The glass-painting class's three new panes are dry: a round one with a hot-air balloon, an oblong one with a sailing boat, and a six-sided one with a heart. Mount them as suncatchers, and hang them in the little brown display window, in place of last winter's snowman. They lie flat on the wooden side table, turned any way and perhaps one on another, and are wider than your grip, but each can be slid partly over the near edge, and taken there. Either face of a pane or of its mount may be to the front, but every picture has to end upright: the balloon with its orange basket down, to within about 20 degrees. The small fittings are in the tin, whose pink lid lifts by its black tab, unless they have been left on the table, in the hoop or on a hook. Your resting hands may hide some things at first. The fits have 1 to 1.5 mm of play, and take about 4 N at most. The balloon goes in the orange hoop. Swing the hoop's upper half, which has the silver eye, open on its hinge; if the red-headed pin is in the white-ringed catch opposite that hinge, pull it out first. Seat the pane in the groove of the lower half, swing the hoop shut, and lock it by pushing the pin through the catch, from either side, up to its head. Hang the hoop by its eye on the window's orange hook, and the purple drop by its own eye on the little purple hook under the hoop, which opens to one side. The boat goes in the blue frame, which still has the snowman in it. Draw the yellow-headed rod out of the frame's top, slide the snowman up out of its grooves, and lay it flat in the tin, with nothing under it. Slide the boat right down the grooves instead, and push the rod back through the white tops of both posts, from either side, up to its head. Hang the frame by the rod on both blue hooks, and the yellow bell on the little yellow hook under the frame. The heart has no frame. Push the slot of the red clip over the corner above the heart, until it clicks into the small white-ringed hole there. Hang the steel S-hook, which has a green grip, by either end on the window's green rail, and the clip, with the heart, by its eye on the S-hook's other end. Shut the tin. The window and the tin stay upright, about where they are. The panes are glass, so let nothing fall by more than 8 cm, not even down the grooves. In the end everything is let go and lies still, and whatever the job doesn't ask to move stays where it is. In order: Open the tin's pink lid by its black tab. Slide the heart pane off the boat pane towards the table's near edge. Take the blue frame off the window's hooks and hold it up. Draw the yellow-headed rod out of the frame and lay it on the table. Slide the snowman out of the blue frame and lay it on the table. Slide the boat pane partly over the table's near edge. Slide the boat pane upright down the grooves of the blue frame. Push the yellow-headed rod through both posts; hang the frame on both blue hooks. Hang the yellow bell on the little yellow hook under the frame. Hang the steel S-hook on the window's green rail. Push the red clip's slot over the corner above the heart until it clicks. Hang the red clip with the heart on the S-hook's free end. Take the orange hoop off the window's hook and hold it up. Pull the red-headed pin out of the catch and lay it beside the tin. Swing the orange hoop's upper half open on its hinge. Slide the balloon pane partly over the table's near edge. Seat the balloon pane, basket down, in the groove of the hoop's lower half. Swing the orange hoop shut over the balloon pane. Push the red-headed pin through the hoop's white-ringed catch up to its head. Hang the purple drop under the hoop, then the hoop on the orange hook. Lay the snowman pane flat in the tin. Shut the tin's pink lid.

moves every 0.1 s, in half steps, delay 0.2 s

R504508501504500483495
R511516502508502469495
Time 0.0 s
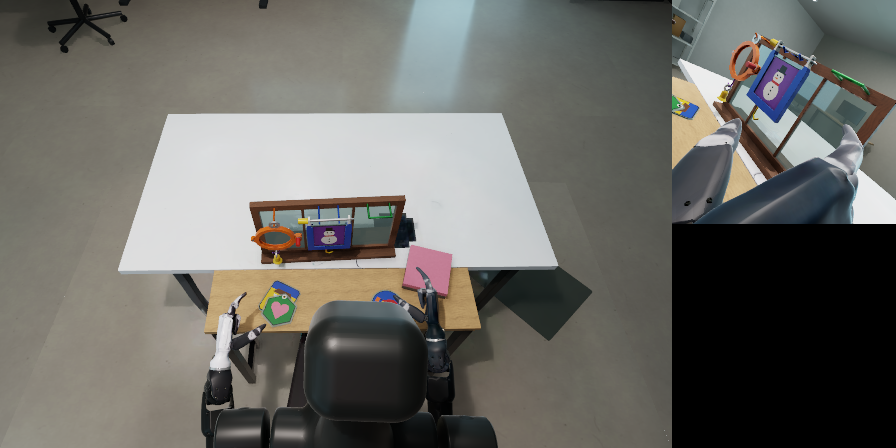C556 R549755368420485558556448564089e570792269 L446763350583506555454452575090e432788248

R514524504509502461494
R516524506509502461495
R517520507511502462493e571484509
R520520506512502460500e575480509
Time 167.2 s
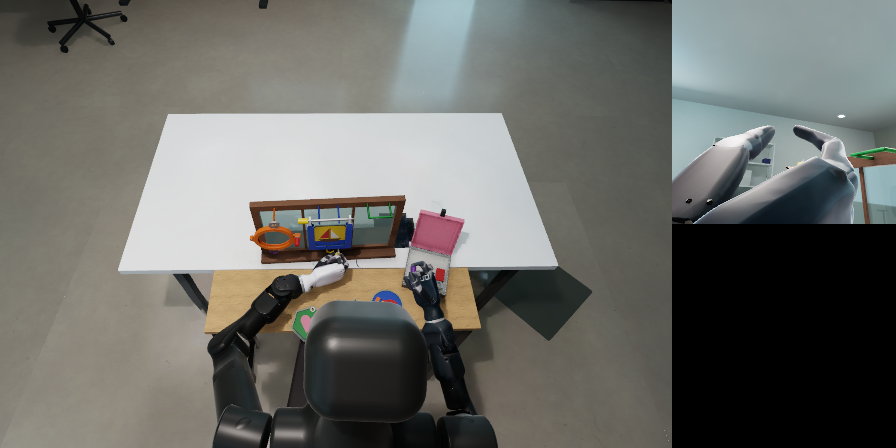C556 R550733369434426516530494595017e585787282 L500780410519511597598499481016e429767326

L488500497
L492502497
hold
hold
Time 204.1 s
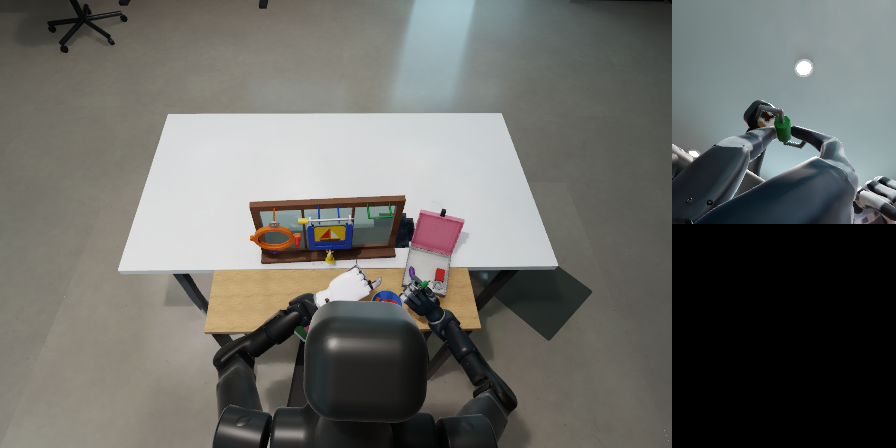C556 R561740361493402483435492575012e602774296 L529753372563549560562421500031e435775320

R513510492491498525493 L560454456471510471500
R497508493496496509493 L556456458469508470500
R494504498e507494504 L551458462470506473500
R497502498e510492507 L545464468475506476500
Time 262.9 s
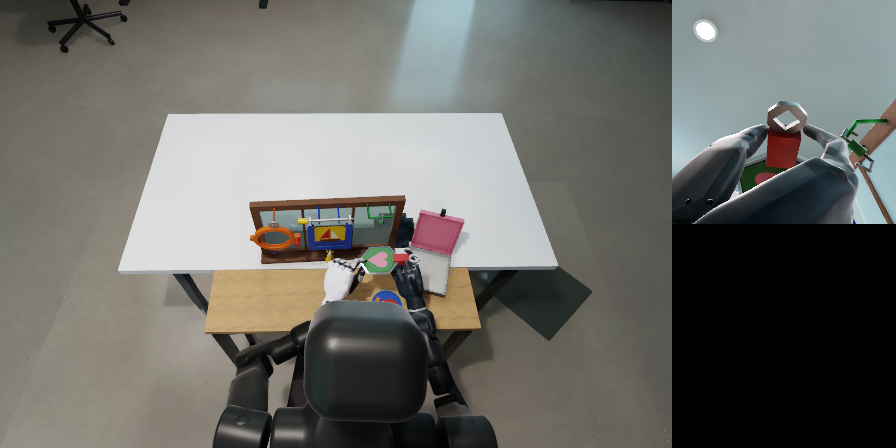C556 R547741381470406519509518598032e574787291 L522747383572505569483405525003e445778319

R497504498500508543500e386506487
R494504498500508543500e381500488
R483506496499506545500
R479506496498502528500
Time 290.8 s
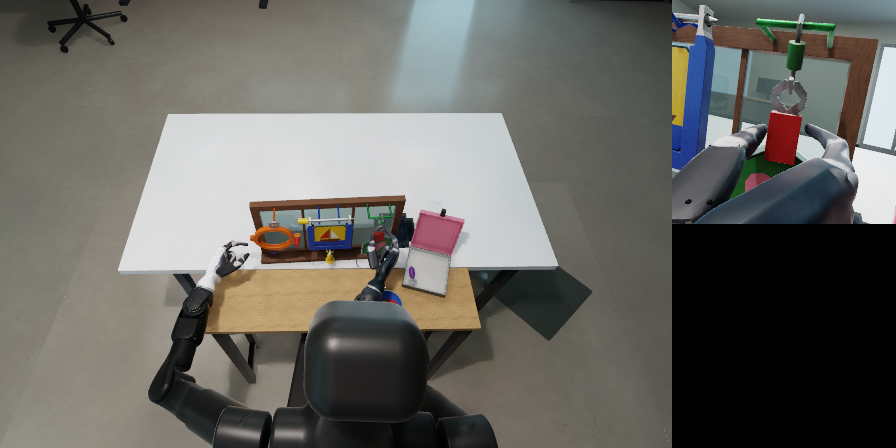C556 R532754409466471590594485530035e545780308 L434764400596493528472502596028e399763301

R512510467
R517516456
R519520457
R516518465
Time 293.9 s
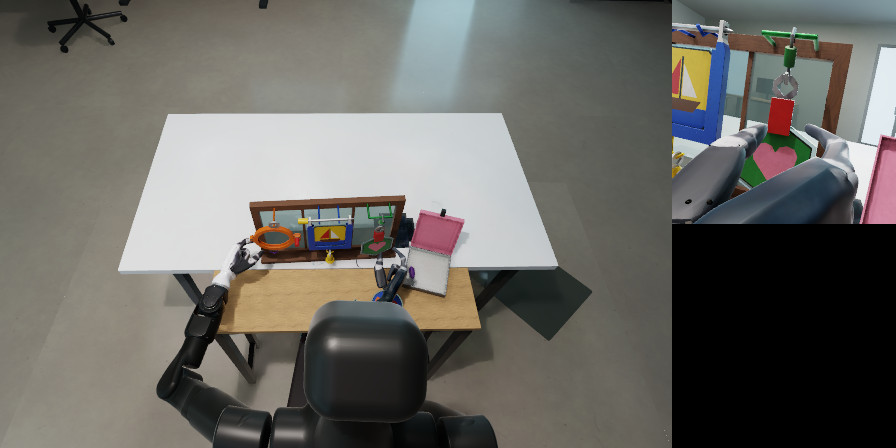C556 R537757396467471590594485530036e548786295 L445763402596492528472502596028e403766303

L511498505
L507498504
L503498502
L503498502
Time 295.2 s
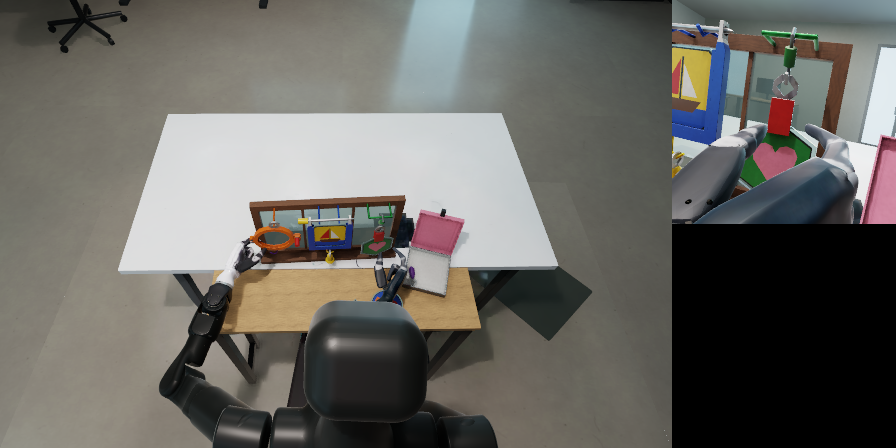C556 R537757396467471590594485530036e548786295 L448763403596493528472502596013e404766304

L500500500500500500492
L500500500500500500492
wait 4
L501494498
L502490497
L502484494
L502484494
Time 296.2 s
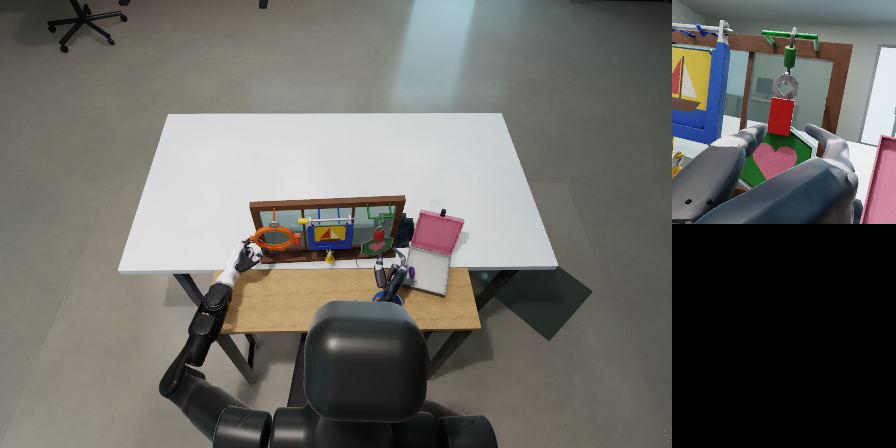C556 R537757396467471590594485530036e548786295 L448763403596493528472502596013e404766304

L499486490
L496488488
L496486485
L497486486
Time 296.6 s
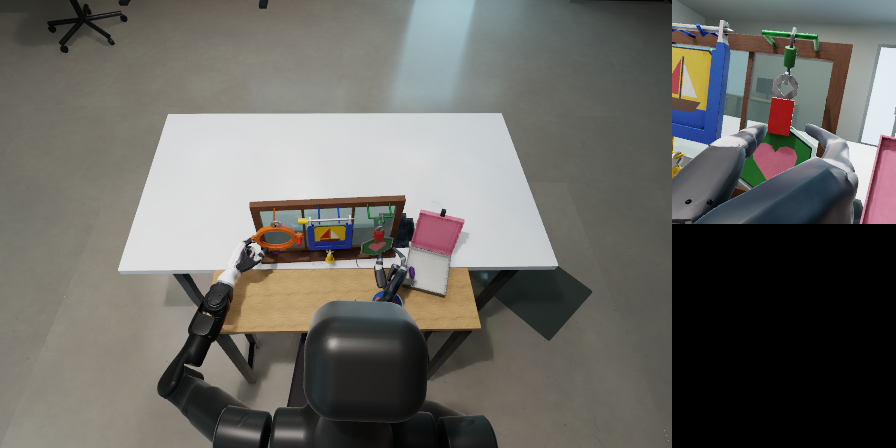C556 R537757396467471590594485530036e548786295 L449761401596494528472502596013e403765304

L496490485
L497494483
L495496482
L494498484
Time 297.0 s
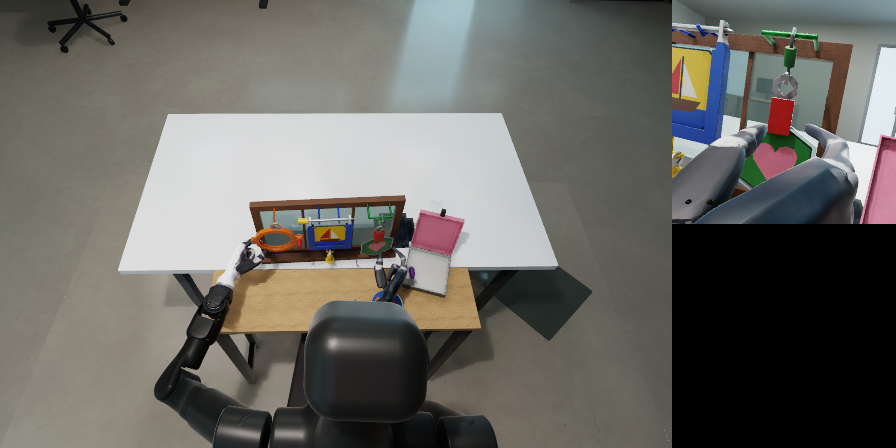C556 R537757396467471590594485530036e548786295 L450759399596493527473501596013e401765302

L492498490
L493498496
L494498498
L496496499
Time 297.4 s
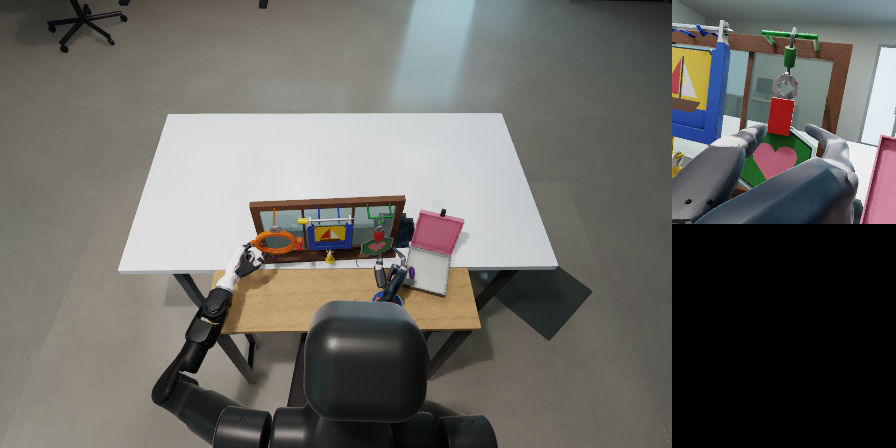C556 R537757396467471590594485530036e548786295 L450759397596493527473502596013e400765300

L496496499
hold
hold
hold
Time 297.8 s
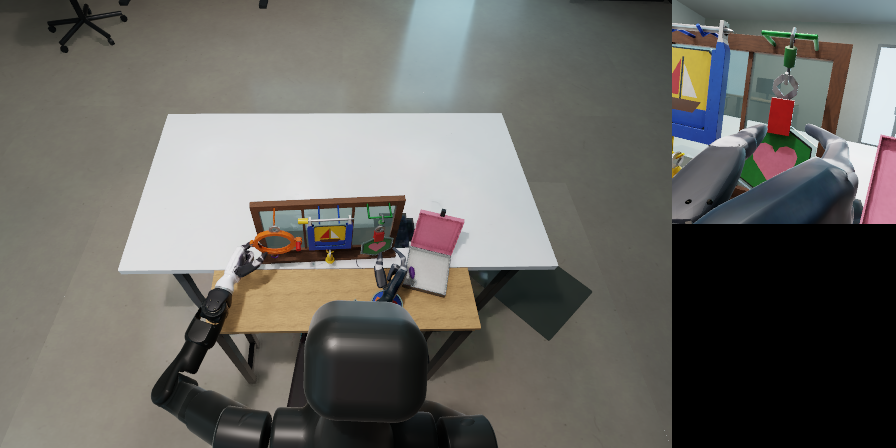C556 R537757396467471590594485530036e549787294 L449759397596493528472502596013e400766299

hold
R514496478503494488500 L512500472499500497492
R530492458507490478500 L522498445498502496492
R546500456507494478500 L524504442495504497492
R549508458504496476500 L539504459493504493492
R539504456505492474500 L558498474491506489492
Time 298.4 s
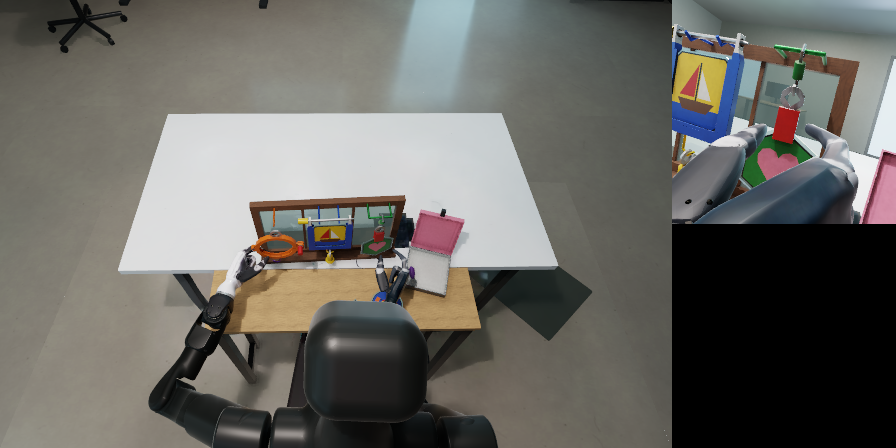C556 R540755390459471587591475534036e556788290 L452758389596491527473503596013e400767295

R543498454507492476500 L576494476490508486492e509506511
R544500455507494476500 L581492475490510486492e509502518
R541498453508492474500 L583490476490512486492
R540498454508492474500 L579486478492510487492
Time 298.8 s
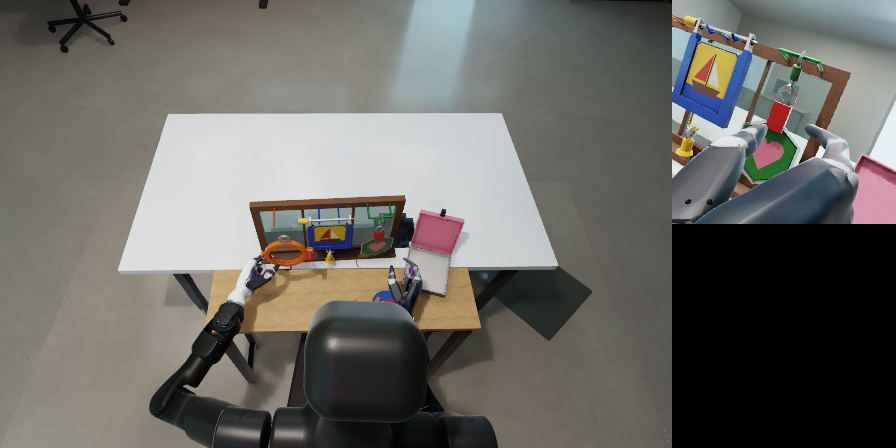C556 R546754382450474583584460538036e569790283 L463758384596485525476513596013e401769294

R538494458508492474496 L582488478491510484492
R534490460506492473500 L583488476491510484492e519502532
R530486462508490474500 L582488478491510484492e516496537
R526484464508490474500 L583484476492510487492
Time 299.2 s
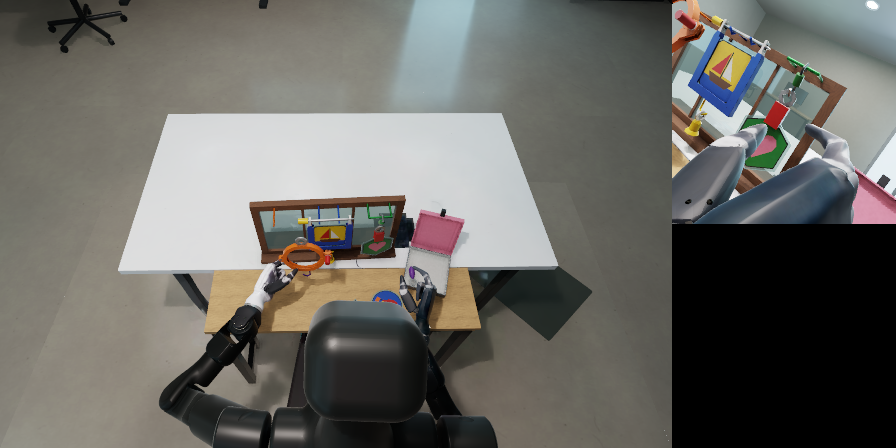C556 R552752374441478578573445540036e582788277 L477756380595477523483523596013e405771297

R524482468508490474500 L579482478493510486492
R524478468508490474500 L586484475493512486492e537508539
R523474472508492474500 L585488477491510484492e536504540
R518472473508492474500 L583482476493510486492
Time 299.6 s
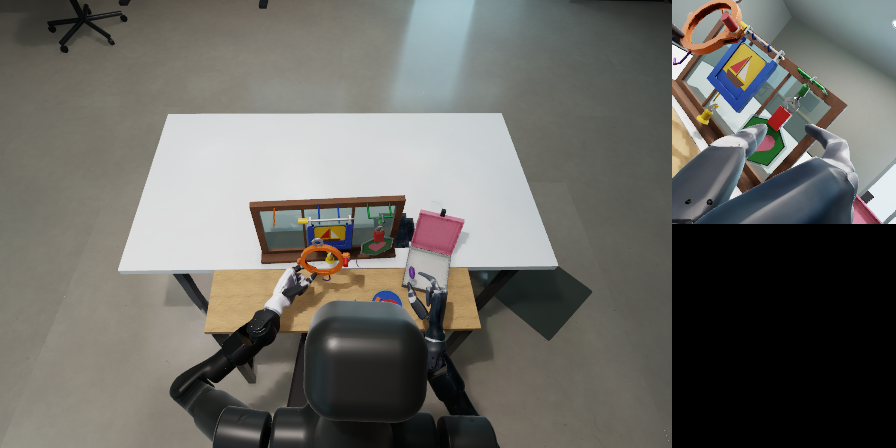C556 R555748368433484572561433542036e595784273 L491755376593470520490531595013e411773303

R514470476508490474500 L582480478494510484492
R512466479509490475500 L584484474492512483492
R509462482510490473500 L584486474491510484492e553510535
R506460484510490473500 L584486474491510484492e554504538
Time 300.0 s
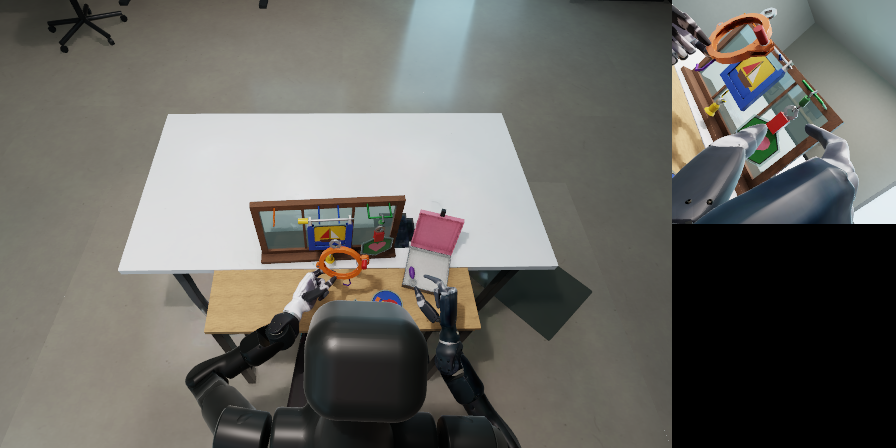C556 R558743363426492567547422542036e605778272 L505752372591462518498537593013e419775309

R506458484510490473500 L584482474493512486492
R503454485510488473500 L583482476491510484492
R502456487508490477500 L576486479491508484492
R503468492507494483500e528474509 L554488483495508489492
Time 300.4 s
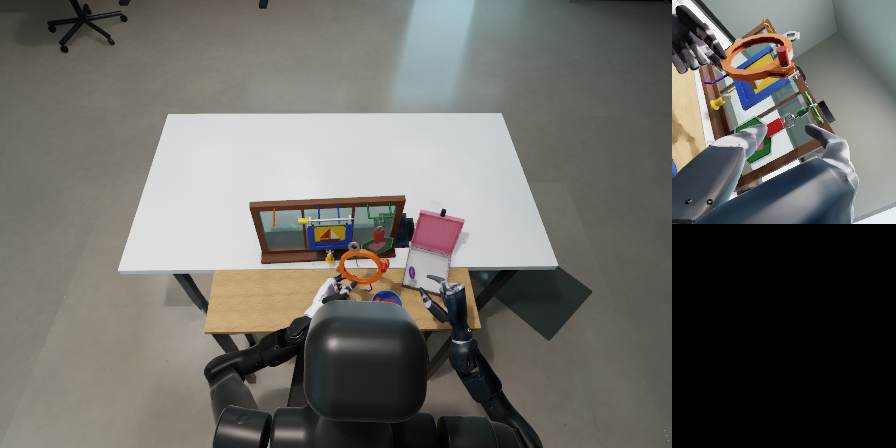C556 R559737360421501562530414540036e614772272 L519750368588455516506544590013e429777313

R502474494506494487500 L545490487497506491492e534502513
R499478494505494489500 L538492489496504492492
R498476492505494489500 L541492489497504493492
R502478494507496490500 L537490488497504493492
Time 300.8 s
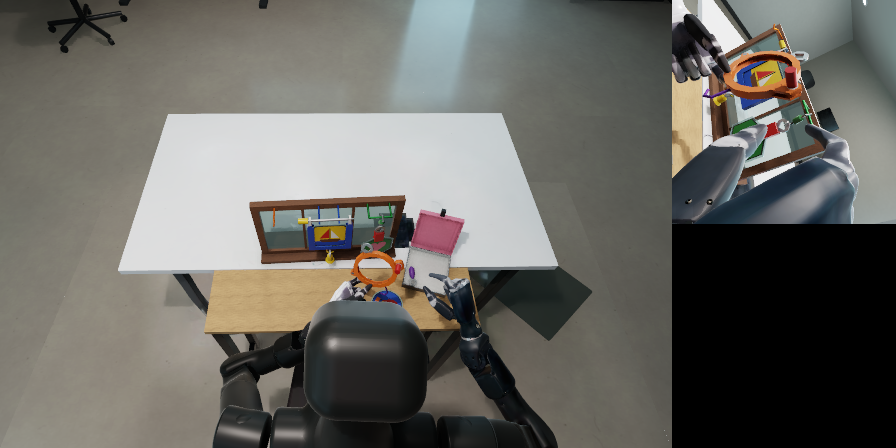C556 R559732359419507559520410539036e620767274 L528749366585450515512547587013e437780314

R501482496506496492500 L528492490499504494492
R499484497503496495500 L523494494498504496492
R499484497503496495500 L521494494
R499486497503496495500 L521492494501502496492
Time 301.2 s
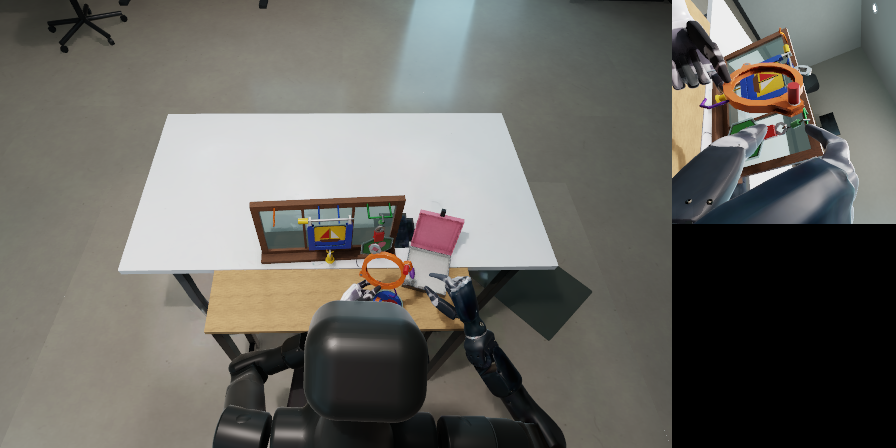C556 R560729358419510557515408537036e623763274 L532749364584448515515549586013e442780315

R499486497503498495500 L522494493501502496492
R499486497503498495500 L520494492499502497492
R499488497 L513496494
R500492500 L508496496
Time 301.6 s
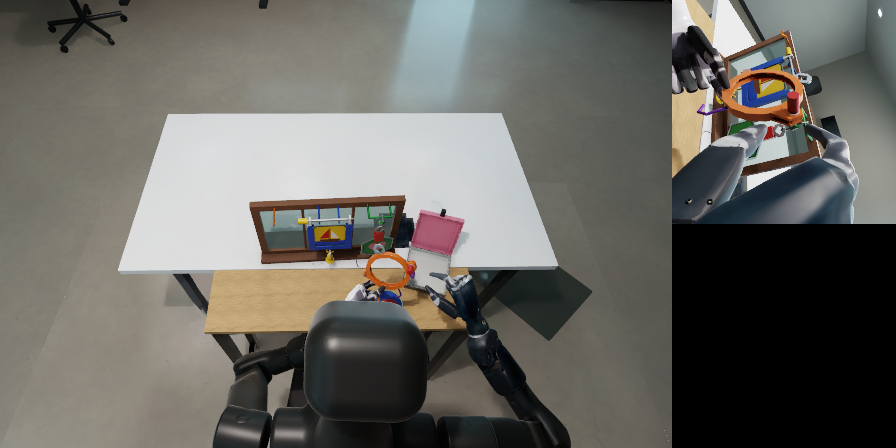C556 R559728357418512556511407536036e624761275 L536748364583447515517550585013e445781315

R500494500 L505496496
R498496499 L504496498
R498496499 L504496498
R500496500 L504496498
L504496498
L503498499
hold
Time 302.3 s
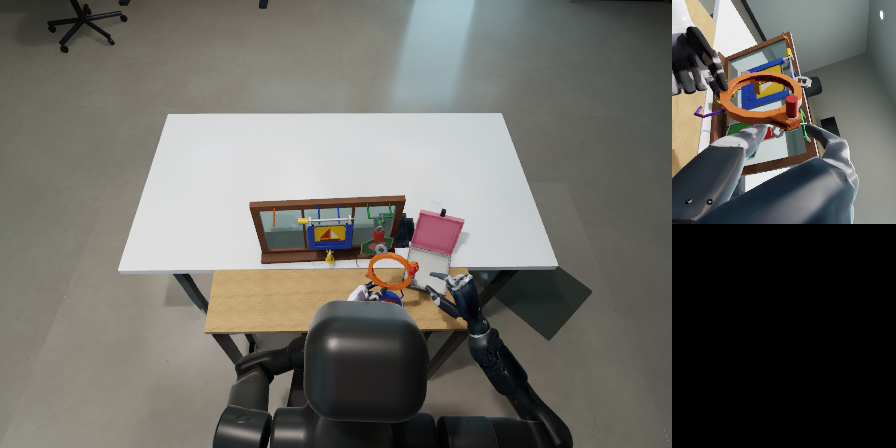C556 R560727357418512556510407536036e625761275 L536748363583446514517550585013e446781315

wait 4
R485496512
R471492522499498502500
R469488525
R472486520
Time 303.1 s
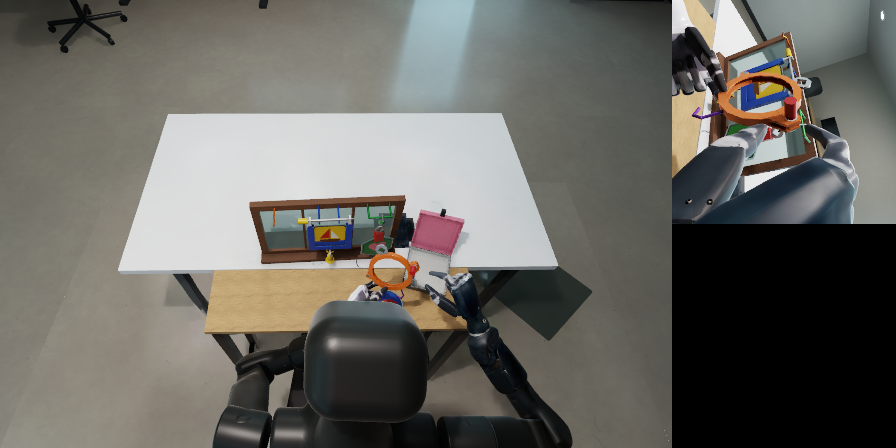C556 R558727359418514555509407537036e624761278 L536748363583447515517549585013e446781315

R477490516503498502500
R480494513
R485498512
R486500510
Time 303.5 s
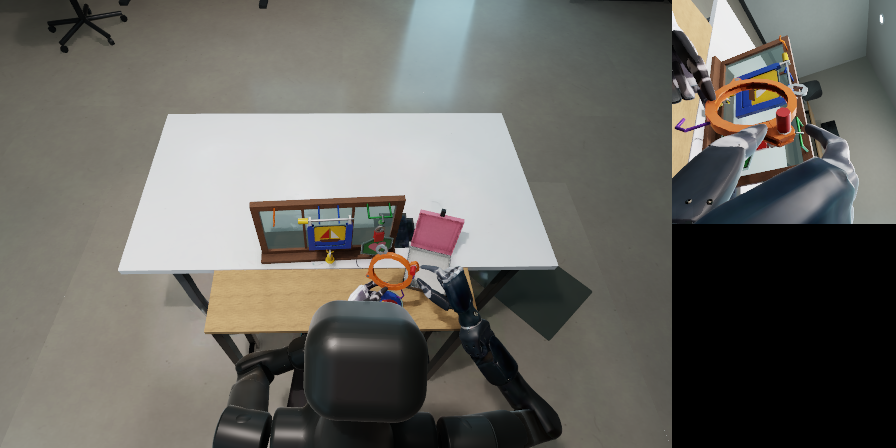C556 R553725362417512554510407536036e621763283 L536748363583446514517549585013e446781315

R488502511
R487502513
R488502511
R491502506
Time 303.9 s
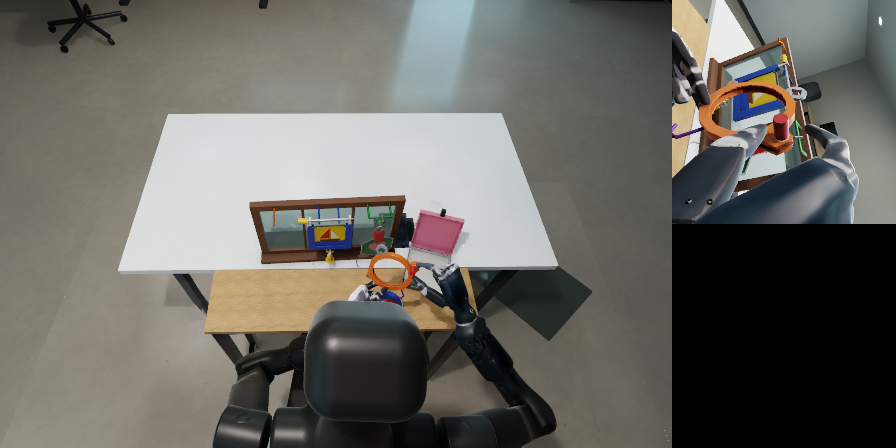C556 R551725363417512554510407535036e620764286 L536748363583446514517549585013e446781315

R495502504
R498502503
hold
R499504502
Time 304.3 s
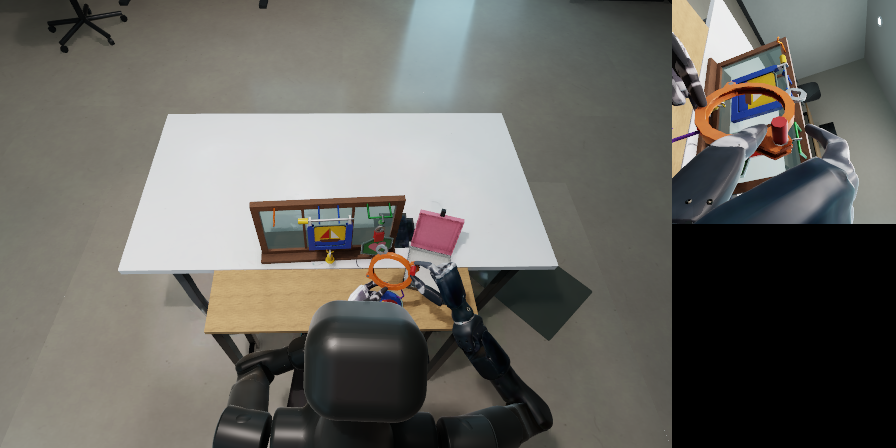C556 R550725364417511554510407535036e619765287 L536748363583446514517549585013e446781315

R501504503
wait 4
R500500500498500499465
R500500500500500500465
R500500500500500500493
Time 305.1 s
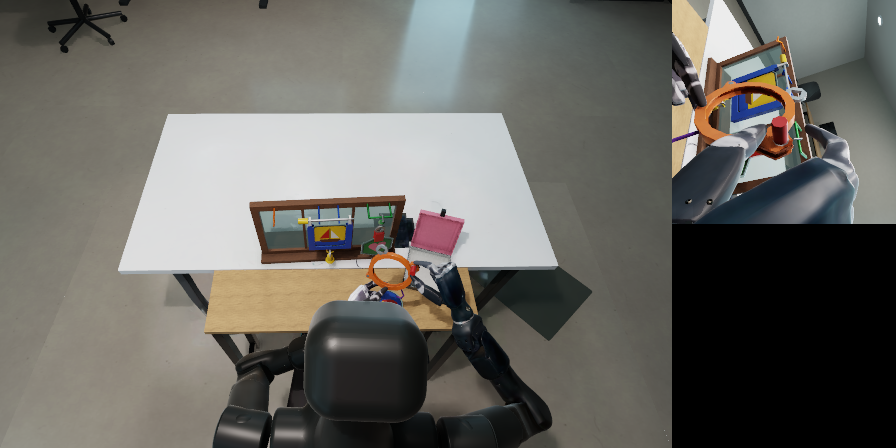C556 R550725365417512554510407536012e619765287 L536748363583446514517549585013e446781315

R499498497500500500493
R499500497500500500493
R500500500
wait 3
R497496491
R493492481
R491488475
R492492476
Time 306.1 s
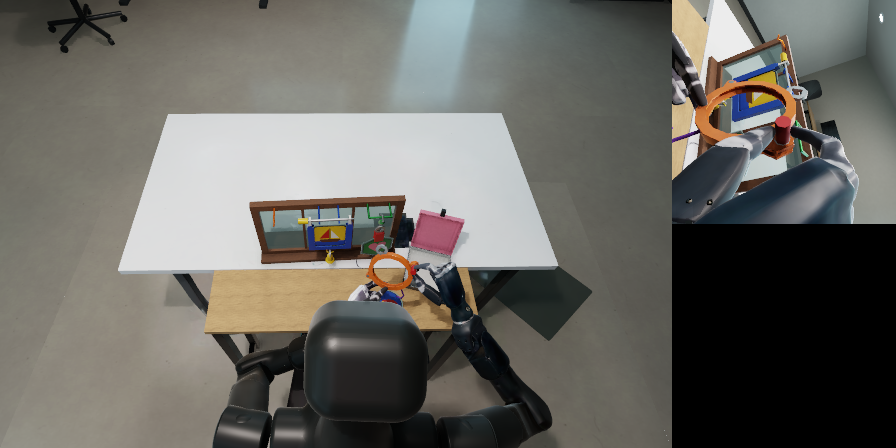C556 R550725364417512555511407536012e619765287 L536747363583446514517549585012e446781315

R493494478
R495496482
R496496485
R497496486
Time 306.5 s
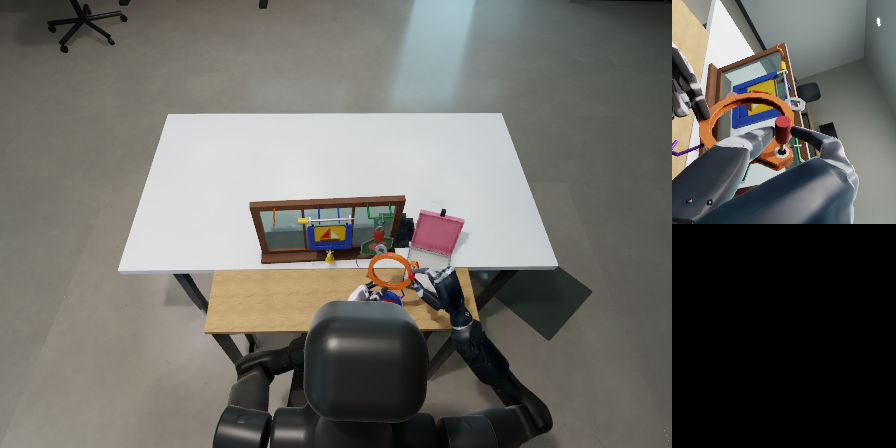C556 R548723359416511554511407535012e619765286 L536748363583446514517549585012e446781315

R496496488
R500500493
hold
hold
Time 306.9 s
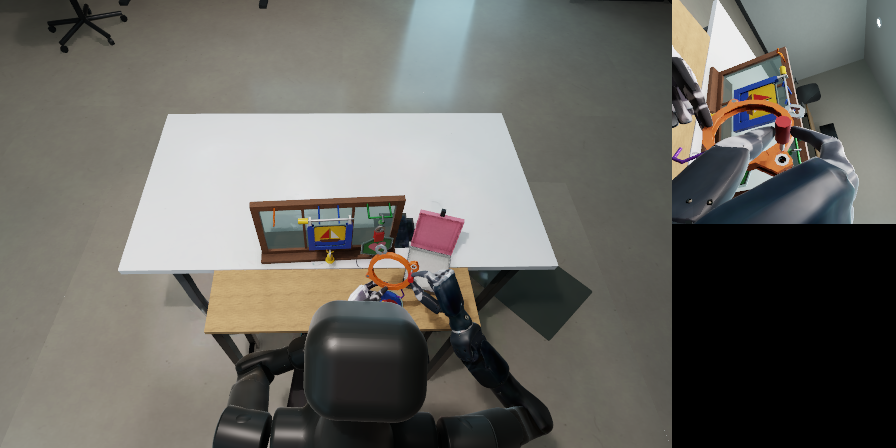C556 R547722357416511554511407536012e619765285 L536748363583446514517549585012e446781315

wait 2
R501502477498500489493
R499506454494498479493
R511522462492498468493
R523538479489500462493
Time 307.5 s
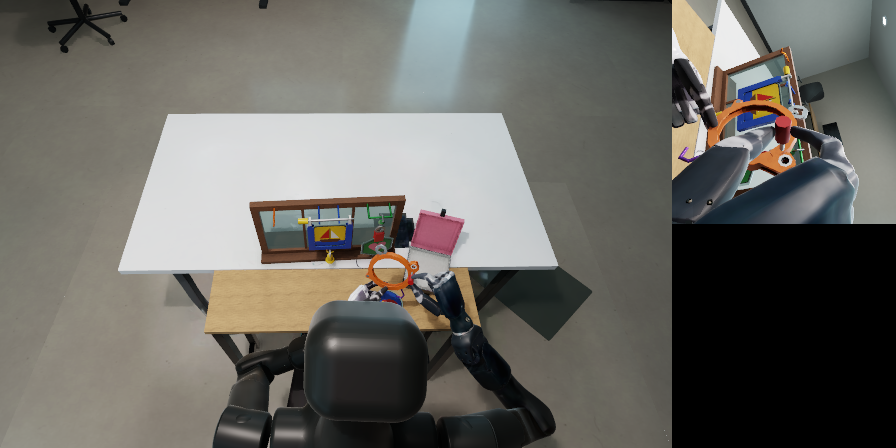C556 R547722353417517553505407537012e622762283 L536748363583446514517549585012e446781315

R533546493488502456493e550438468
R532548492488500456493e543438471
R529550493487498458493
R531550497487500458493
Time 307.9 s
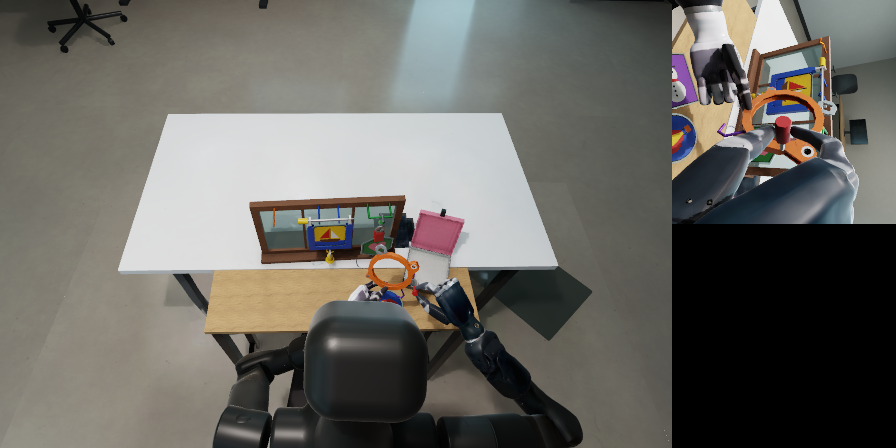C556 R552729351424541551481412543012e630752278 L536748363583446514517549585012e446781315

R534552503490500457493
R533552505490500457493
R535554509489500459493
R534552510489500459493
